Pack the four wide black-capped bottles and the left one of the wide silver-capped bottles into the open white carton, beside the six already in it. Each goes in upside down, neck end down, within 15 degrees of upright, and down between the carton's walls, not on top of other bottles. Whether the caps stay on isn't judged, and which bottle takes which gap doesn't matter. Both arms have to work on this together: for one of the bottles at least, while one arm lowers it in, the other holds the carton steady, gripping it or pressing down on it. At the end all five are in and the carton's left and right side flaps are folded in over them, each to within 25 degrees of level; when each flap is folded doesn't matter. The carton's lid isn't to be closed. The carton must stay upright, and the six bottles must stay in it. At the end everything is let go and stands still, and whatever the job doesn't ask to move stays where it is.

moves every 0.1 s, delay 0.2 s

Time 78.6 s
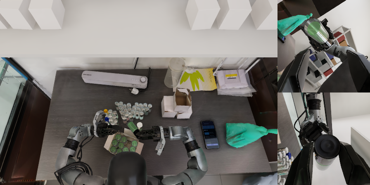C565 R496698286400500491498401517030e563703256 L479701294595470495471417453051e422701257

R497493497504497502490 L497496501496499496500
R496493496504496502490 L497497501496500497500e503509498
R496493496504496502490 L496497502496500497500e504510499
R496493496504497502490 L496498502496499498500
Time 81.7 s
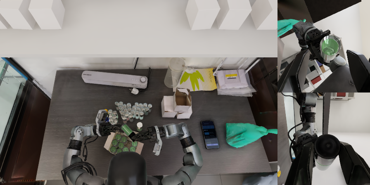C565 R492695282402501479499400500030e559703261 L482696295592461500463414465051e427708258

L510493501501500500491
L506494501501500499494
L503497501
L502497500e505504502
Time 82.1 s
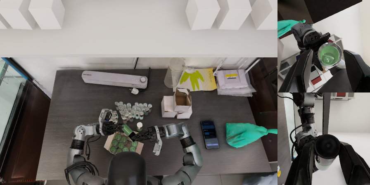C565 R492695282402501479499400500030e559703261 L486694296592461500464414465041e429710258

L501498500501500499460e505504502
L501499500500500500460
L500501500500500501471
L500500500500500500471
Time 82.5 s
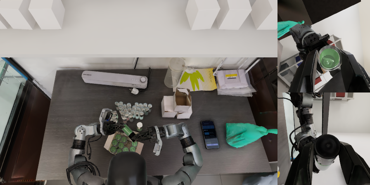C565 R492695282402501478499400500030e559703261 L486693296592460500463414464029e430711259

L500500500500500500471
R500501501500500499514
R500501501500500499513
R500501501500500499510
hold
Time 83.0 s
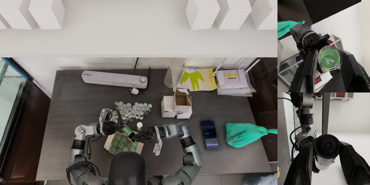C565 R492695282402501478499400500036e559703261 L486693296592461500463414464029e430711259

hold
hold
R506500498499501499500 L500500501
R512500496498501498500 L499500502
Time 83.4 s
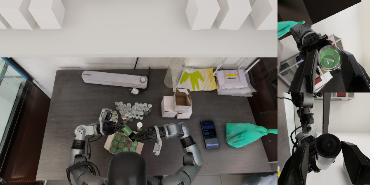C565 R492695282402501478499400500041e560703261 L486693296592461500463414464029e430711259

R515499494497501498500 L498500502
R515499494496501499500 L498499502
R514500494496501499500 L498499502
R512503494493502497500 L497501499506503503490
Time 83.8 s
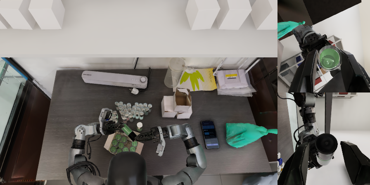C565 R496695282402504481496400503041e563701259 L486694297592461500463414464029e430711259

R510507495490503494500 L496504496512505506490
R506511494488505492460 L496507494516506508490
R502513494487505492460 L497508494517506509490
R498514492487505492474 L498508493517507509490
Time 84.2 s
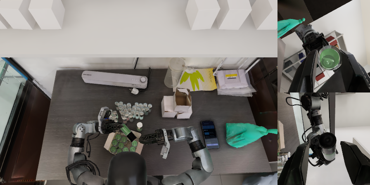C565 R501697280402508484490401512034e567697255 L484694296593464494465416458029e430709261

R497514493487505492494 L498508492517507508490
R496514492487506492500 L498508492517507508490
R495514493487506492500 L498508492518507508490
R495514492487506492500 L499507493518507508490
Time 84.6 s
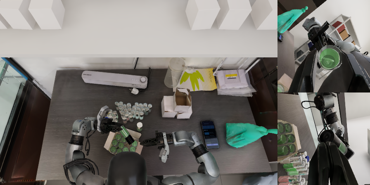C565 R501702278402517488481406528000e571693250 L483696294595475480468423445029e429705263

R495514493487505492500 L499507493518507508490
R494515492486506491500 L500507493518507508490
R494515492486506491500 L500507492518506508490
R494515491486506491500 L501507492518506508490
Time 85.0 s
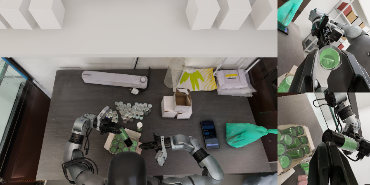C565 R499706275404525492474414543000e573690247 L483698292594489469470433432029e428702264

R494515492487506492500 L501506493519507508490e494486501
R494516492486506491500 L502506493519507508490e494485502
R495516492486506491500 L503506493518507508490
R495516491486505491500 L504506493517507507490
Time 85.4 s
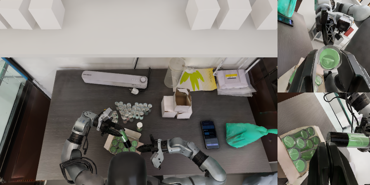C565 R497711273406534494469424557000e574687246 L483700289592506461471446421029e427699265

R495516491487505491500 L504506495518506508490
R494516491487505490500 L503506495518506508490
R494516491486506490500 L504506495518506508490
R494516491486506491500 L504506496518506508490e497486501
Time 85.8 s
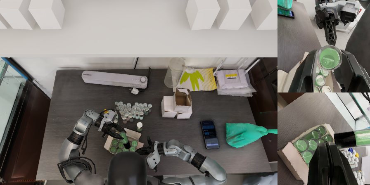C565 R496716270410543494465438570000e574687246 L485702286587522456467460414029e426695265

R494516491486506491500 L504506497519506508490e496484501
R494516491487505491500 L504506497518506507490
R495516491487505491500 L506506495516507506490
R497513493491504493500 L503505499512504505490
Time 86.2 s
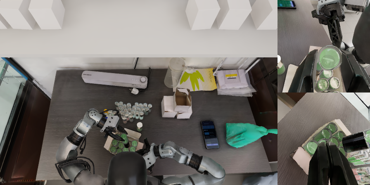C565 R493720268415552493465454581000e573688248 L486704285581540457464476410029e425691266

R498512494491503494500 L502504500511503505490
R497511494491503494500 L502504501512503505490
R497511494492503494500 L502504500512503505490e498488501
R498511494492503494500 L502504501512503505490e498487500
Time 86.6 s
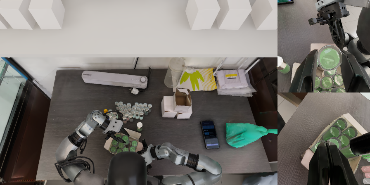C565 R492724266419558490466467588000e571690251 L487706283575551458459486410029e425690266

R498511495493503494500 L502504500510503504490
R497509496493503495500 L503504499509504503490
R498509496494503496500 L502503501509502503490
R499508497495502496500 L502502502507501502490
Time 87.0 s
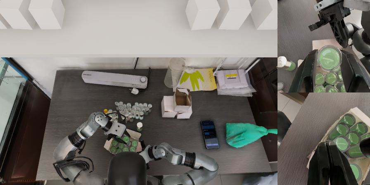C565 R491727265423562488467478592000e569693254 L488707282570560461455495411029e425687267

R499507498496502496500 L501502502504500501490
R499507498496502497500 L501502503
R499507498496502497500 L501502503
R499506499496502497500 L501502502e499493500
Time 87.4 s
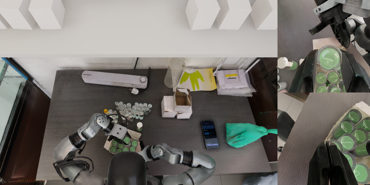C565 R490730264425565486469485594000e568694256 L489708282568563463453499412029e425686267

R499506500496502497500 L501502502e499493500
R499507500497502497500 L501502501
R499507500497502497500 L502502501
R500507501497502497500 L501501502
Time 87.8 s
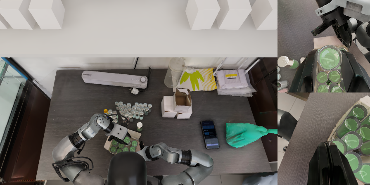C565 R490731264427566483471492595000e566696258 L489709282567564464453499412029e424685266

R500506501496502497500 L501502502
R500506500496502497500 L501502502
R499506500496502497500 L501502502
R500507500497502497500e498498504 L500501502
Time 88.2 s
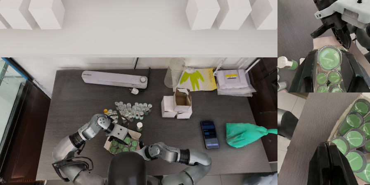C565 R490733264429568482472497596000e565696259 L489710282568564463453499412029e424685266

R502506500498502498500e499497503 L500501502
R503506500 L500500502
R502506500 L500500503
R503506500 L500500503
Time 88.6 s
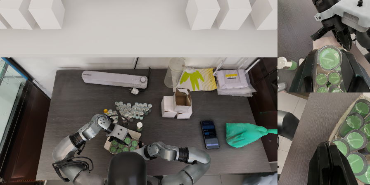C565 R489733264429568480473499596000e564696261 L489711282568564463453499412029e424685266

R503506500 L500500503
R503506500
R503506500
R503506500
R503506500
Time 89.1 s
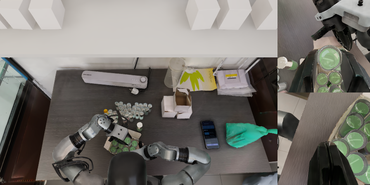C565 R489733264429568481473499596000e564696261 L490711282568564464453500412029e424686266

R503506500
R503506500 L500505500
R503506500 L499510501
R503506500 L499512500
R503506500 L500511500
R503506500 L500512500
R503506500 L500514500
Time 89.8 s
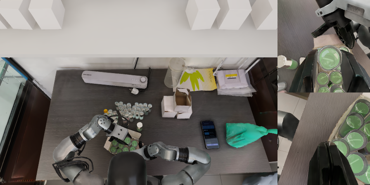C565 R489733264429568481473499596000e564696261 L489714282568564464453500412029e424687266

R503506500 L500516500
R503506500 L500516499
R503506500 L500515499
R503506500 L500515499
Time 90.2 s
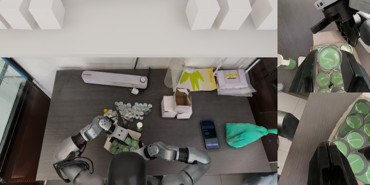C565 R489733264429568481473499596000e564696261 L489719282568564464454500411029e424689266

R503506500e500497502 L500515500
R503506500e500496502 L499514500
R503506500 L499513499
R503506500 L500513499
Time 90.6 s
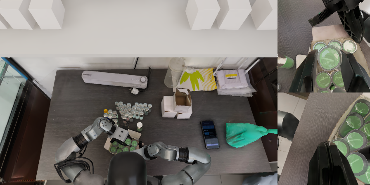C565 R489733264429568481473499596000e564695261 L489724283568564465454500411029e425692265

R503506500 L500513499
R503506500 L500510499
R503506500 L500509499
R503506500 L500509498
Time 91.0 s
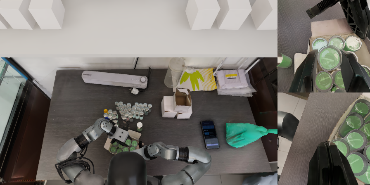C565 R489733264429567481473500596000e564694261 L489728283568564465454500411029e425694265

R503506500 L500509498
R503506500 L500507499
R503506500 L500505499
R503506500 L500504498
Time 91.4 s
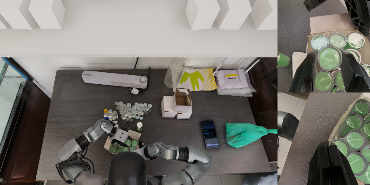C565 R489733264429567481473500596000e564694261 L489731283568564465454500411029e425695265

R503506500 L500503498
R503506500 L500502498
R503506500 L500501498499500500514
R503506500 L500501498499500500510
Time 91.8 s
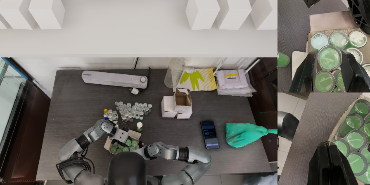C565 R489733264429567481473500596000e564694261 L489732283568564465454500411029e426696265

R503506500 L500500498499500500507
R503506500 L500500498
R503506500
R503506500
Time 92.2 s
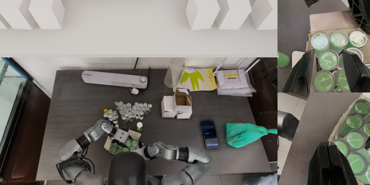C565 R489733264429567481473499596000e564694261 L489732283568564465454500411038e426696265

R503495500499501501500 L500491499
R502483500498501505500 L500482500
R501484500499500505500 L500484501
R496488499500499505500 L501491501
